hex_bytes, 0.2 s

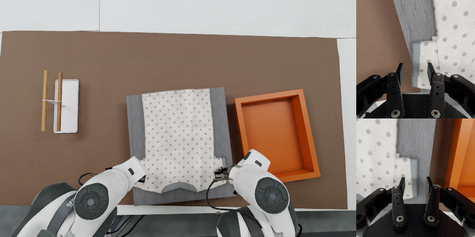R 201 756 -130, 0 100 -1, 99 0 14, 44. L -172 754 -136, 0 100 0, 99 0 -16, 44. Camera 884, 1 100 9, 100 -1 0

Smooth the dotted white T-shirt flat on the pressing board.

7FF8048738008008007ED7FA7FD86F80080080080D
